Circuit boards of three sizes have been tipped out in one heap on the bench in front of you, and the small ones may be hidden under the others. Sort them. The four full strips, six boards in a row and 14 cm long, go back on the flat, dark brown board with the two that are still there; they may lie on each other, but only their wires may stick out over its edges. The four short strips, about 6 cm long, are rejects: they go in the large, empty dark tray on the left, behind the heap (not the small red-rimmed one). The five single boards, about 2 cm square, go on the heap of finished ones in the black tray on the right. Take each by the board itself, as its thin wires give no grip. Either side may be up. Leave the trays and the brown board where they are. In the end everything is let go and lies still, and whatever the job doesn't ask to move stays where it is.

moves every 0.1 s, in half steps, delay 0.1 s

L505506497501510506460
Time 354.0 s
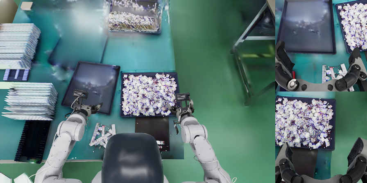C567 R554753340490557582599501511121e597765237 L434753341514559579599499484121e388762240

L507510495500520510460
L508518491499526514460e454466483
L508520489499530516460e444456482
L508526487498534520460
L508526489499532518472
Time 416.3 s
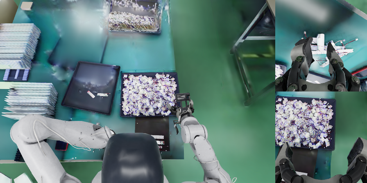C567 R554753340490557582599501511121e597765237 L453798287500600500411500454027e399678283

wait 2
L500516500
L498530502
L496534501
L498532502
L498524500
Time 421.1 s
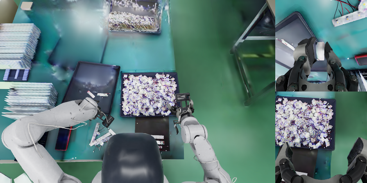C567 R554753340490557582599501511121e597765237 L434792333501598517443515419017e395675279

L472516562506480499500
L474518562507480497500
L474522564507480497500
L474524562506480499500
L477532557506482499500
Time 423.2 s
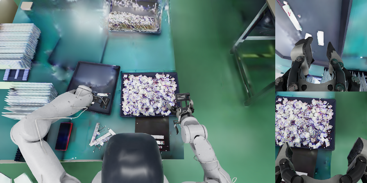C567 R554753340490557582599501511121e597765237 L425790353497597526468524408027e396682283

hold
hold
L496498501
L496498501
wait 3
L501500474496490497500
L501502449494478497500
L505504432492476497500
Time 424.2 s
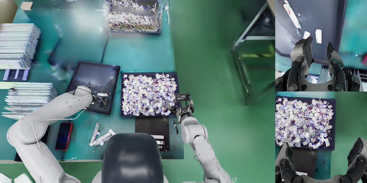C567 R554753340490557582599501511121e597765237 L424790350496597524474523406027e394680281

L507504428493476495500
L505504430493476495500
L505504428492478497500
L505504428492476497500e466506475
L505504430493478495500e462510473
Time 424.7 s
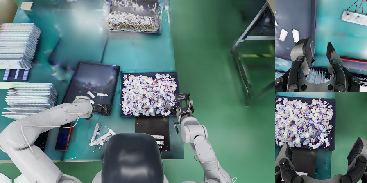C567 R554753340490557582599501511121e597765237 L425791332494598517497517402027e389677275

L509506428493478493500
L508506426493476495500
L505506428492476497500
L505506430492478497500
L505508428493476495500e467520471
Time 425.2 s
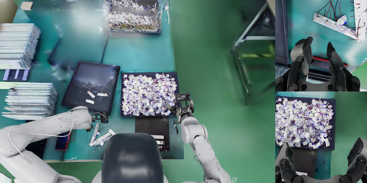C567 R554753340490557582599501511121e597765237 L426793314495599510520511403027e382679269

L505508430493476495500e463524471
L508510434493480495500
L508512445492484497500
L505512452494486497500
L503510462496488497500
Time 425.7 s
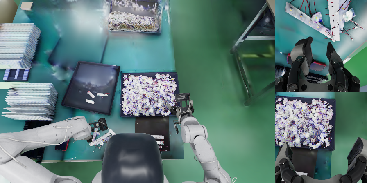C567 R554753340490557582599501511121e597765237 L427795298497600505538505408027e375683264

L502508468496490497500
L502504476496492497500
L502506480496492499500
L501508486498492500500
L501510486496494499500e491516496
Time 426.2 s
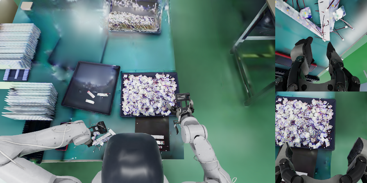C567 R554753340490557582599501511121e597765237 L427796292498600502546503411027e373684261

L503510486496492497500e491516494
L504508491498492498500
L502508488498494498500
L502506490
L503504494
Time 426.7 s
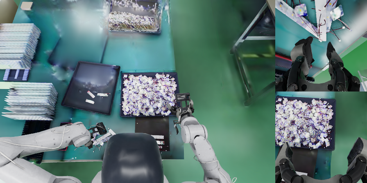C567 R554753340490557582599501511121e597765237 L427798290500600500551500414027e372687261

L502502498
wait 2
L503514496500498500500
L503530494500496500500
L499532496498496500500
L498528498
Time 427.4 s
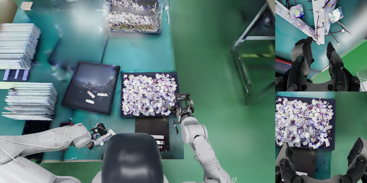C567 R554753340490557582599501511121e597765237 L428802289500600500553500415027e373688262

L498522500
L500516500
L500510502
L500506502
L500504502
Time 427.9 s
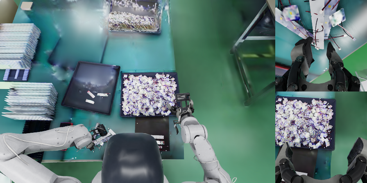C567 R554753340490557582599501511121e597765237 L428806288500600499554499416027e374690265

L500504502
L500502502502498500494
L500500502502498500494
L500500500500500500488
L500500500500502500488
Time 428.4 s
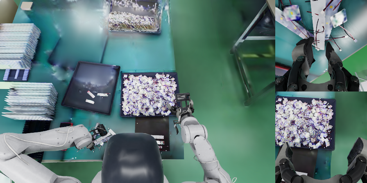C567 R554753340490557582599501511121e597765237 L428806288500600500554500416021e374690265

L500500502500500500490
L500500502500500500490
L500500502500500500494
L500500500500500500494
L500494500500500500494
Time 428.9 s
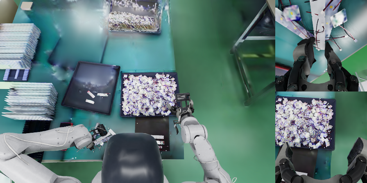C567 R554753340490557582599501511121e597765237 L427806288500600500554500416018e374690265

L500486500500500500504
L500470500
L502456500
L502446502
L501442504e477498459
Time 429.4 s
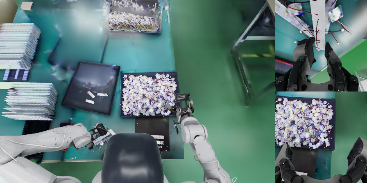C567 R554753340490557582599501511121e597765237 L427800288500600499554499416018e372688262

L501464504e483506472
L503486505
hold
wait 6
L522488504500506500500
L543476510500512500500
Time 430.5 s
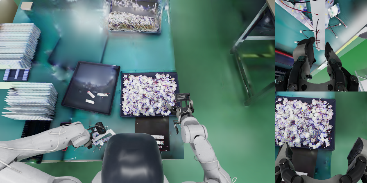C567 R554753340490557582599501511121e597765237 L428794289500600500554500416018e370687258

L560482515500516500500
L566492516500516502500
L570496519500516500500
L543498512500510500500e528504536
L543500512502510500500e530510536
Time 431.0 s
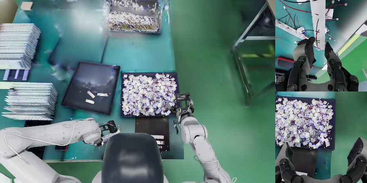C567 R554753340490557582599501511121e597765237 L444790293500600500542500409018e382683272

L561502513500512500500
L574502518500514500500
L545504512500508500500
L545504510500510500500
L558506515500512500500
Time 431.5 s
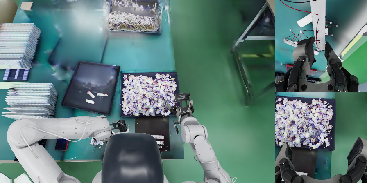C567 R554753340490557582599501511121e597765237 L456790296499600500534500406018e392684280

L572506517500514500500e556522541
L545506510500508500500e530522524
L545508508498510498500
L558510515500514500500
L572510519500514500500
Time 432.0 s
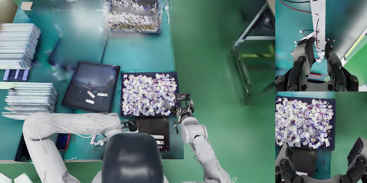C567 R554753340490557582599501511121e597765237 L469791299500600500524500403018e403687288

L545508508500508500500
L543510510500508500500
L558514515500512500500
L572514517500514500500e559536521
L543510510500508500500e532528512
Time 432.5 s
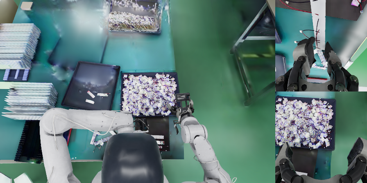C567 R554753340490557582599501511121e597765237 L484793303499600500513500401018e417690293

L545516508498508498500
L557520513498512500500
L570524515500514500500
L543516510500508500500
L539524509500508500500
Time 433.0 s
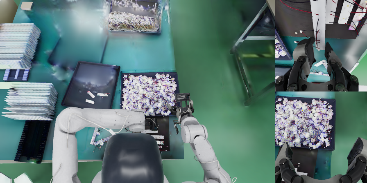C567 R554753340490557582599501511121e597765237 L497796306500600500504500400018e429696296

L548536513500510500500
L540532505500506500500e536540503
L518528503e516534501
L512528500
L508520499500500500514
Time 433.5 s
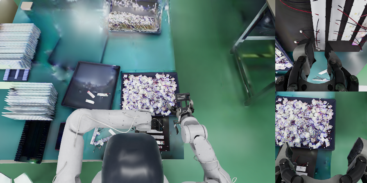C567 R554753340490557582599501511121e597765237 L505803309500600500499500400018e436703296

L502510498500502500510
L500504500500500500507
hold
hold
hold
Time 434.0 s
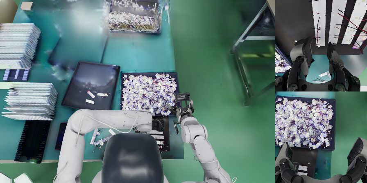C567 R554753340490557582599501511121e597765237 L506804308500600500498500400028e437703296

L500480500
L500458500
L482426501
L458410498
L471440503
L493478503
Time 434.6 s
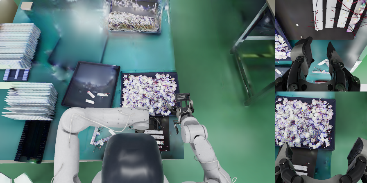C567 R554753340490557582599501511121e597765237 L501791308499600500499500400028e431697296

L501498496e496508501
Le496508501
hold
hold
hold
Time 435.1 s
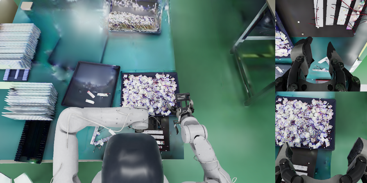C567 R554753340490557582599501511121e597765237 L501790308499600500499500400028e428696296

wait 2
L472500495500496500500
L447502488500490500500
L432504485500488500500
L428504481500490500500
L426504480500490500500
L453502489500494500500
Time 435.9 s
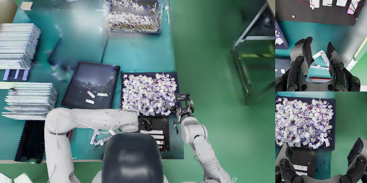C567 R554753340490557582599501511121e597765237 L487790304500600500507500400028e416694294

L455502490500494500500
L442502485500490500500
L426506482500488502500
L453504489500494500500
L455504488500494500500e453508479
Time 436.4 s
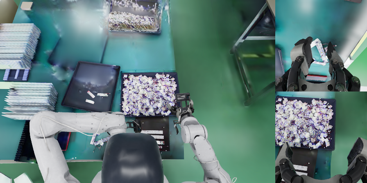C567 R554753340490557582599501511121e597765237 L472791300500600500515500401028e403693289

L442504485500490500500
L429508479498488500500
L454506485500492500500
L455504488500492500500
L442506485500492500500
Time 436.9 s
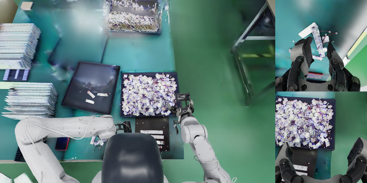C567 R554753340490557582599501511121e597765237 L458792296500600500523500403028e389694282

L428508483500490502500
L454506487500492500500
L459508488500492500500e462516464
L455508488500494500500
L454510483498492500500
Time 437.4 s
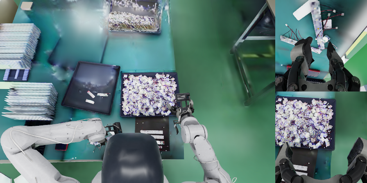C567 R554753340490557582599501511121e597765237 L446794294500600501529501404028e379696273

L462510487498494500500
L471508493498496500500
L476504496500496500500
L482506497500496500500
L487508495
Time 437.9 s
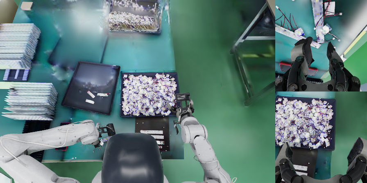C567 R554753340490557582599501511121e597765237 L438796291500600500534500406028e373698266

L489508496500496500500
L489508496
L491510494500496500500
L491510494
L493506495
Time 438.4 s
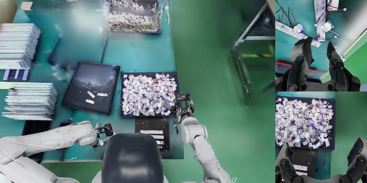C567 R554753340490557582599501511121e597765237 L435798291500600500537500407028e371698263

L496504497
hold
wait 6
L498516498
L496532497500498502500
L495534495
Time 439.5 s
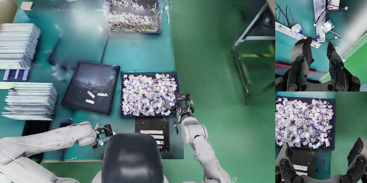C567 R554753340490557582599501511121e597765237 L435800291500600500537500407028e371699263

L497530495
L498522498
L498518498
L500512500
L500508498
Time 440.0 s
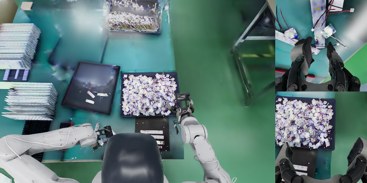C567 R554753340490557582599501511121e597765237 L434807290499600500538500407028e372701266

hold
L500502500
L500502502500498500494
L500500502500498500494
L500500500500500500488
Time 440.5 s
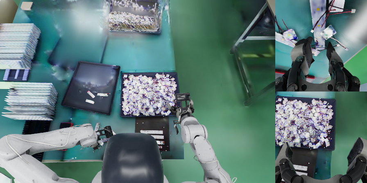C567 R554753340490557582599501511121e597765237 L434807290499600500538500408025e372702266

L500500500500500500488
L500500500500500500489
L500500500500500500490
L500500500500500500494
L500500500500500500494
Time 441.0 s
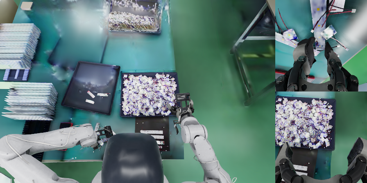C567 R554753340490557582599501511121e597765237 L434807290499600500538500408018e372702266

L500492500500500500494
L500486500500500500504
L500468502
L502456502
L503446505
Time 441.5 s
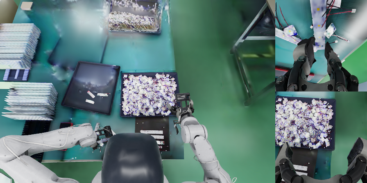C567 R554753340490557582599501511121e597765237 L434803289499600499538499408018e371701265

L501440504e483492472
L501462506e488498479
L503488507
hold
hold
